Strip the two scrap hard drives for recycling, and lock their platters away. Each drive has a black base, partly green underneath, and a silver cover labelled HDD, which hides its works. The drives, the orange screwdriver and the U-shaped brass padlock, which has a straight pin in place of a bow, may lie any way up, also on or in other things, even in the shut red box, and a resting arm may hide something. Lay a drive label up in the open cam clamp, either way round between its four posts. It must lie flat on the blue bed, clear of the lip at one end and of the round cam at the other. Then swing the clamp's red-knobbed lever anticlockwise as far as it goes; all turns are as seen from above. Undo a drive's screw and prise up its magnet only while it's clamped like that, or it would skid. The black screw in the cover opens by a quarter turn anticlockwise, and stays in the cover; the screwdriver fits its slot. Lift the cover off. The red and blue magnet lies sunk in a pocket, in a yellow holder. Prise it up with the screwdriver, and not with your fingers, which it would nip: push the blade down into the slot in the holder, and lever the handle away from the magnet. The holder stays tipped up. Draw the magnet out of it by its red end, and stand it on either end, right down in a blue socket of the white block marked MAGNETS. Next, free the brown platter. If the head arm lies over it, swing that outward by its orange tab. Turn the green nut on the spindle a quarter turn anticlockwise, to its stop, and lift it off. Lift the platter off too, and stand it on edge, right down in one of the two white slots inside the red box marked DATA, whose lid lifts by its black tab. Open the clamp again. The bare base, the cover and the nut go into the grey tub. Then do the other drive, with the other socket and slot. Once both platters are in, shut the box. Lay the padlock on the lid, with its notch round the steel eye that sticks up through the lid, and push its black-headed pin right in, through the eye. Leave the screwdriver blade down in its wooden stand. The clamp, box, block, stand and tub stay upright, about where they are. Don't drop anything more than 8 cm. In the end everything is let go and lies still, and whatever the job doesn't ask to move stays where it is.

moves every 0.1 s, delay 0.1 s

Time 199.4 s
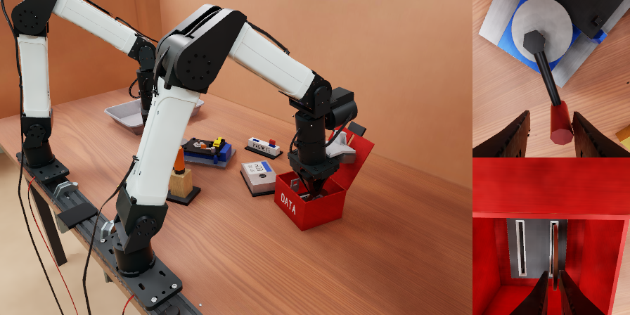C530 R542616407517598507543499410011 L439614474504600500524499403035

R513450506506501490500 L492500520503523501500
R512441504506501491500 L494501523503525501500
R511450504505501492500 L497501519503520501500
R505450502505500491500 L498501520503520501500
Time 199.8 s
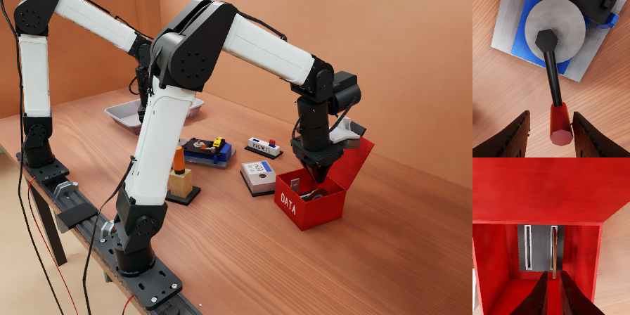C530 R545604408522597510543500410011 L437614480504600500501500400035

R498449498504501492500 L499501521503522501500
R498454498504501493500 L499501519502518501500
R490460494504500492500 L500499519503519501500
R476472488503500495500 L501499518502520501500
